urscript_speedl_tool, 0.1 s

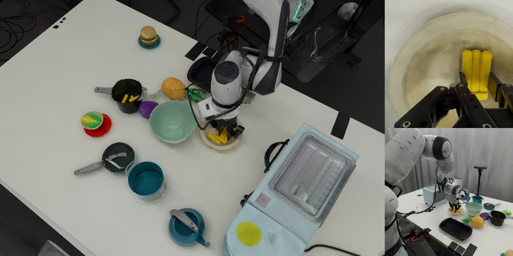R 127 963 478, 8 99 -5, 84 -10 -53, 32. Camera 981, 1 89 46, 100 -1 0

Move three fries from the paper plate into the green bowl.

speedl(in_tool([0.008, -0.008, -0.136, 0.00, 0.00, 0.00]), a=5)
rq_move(255)
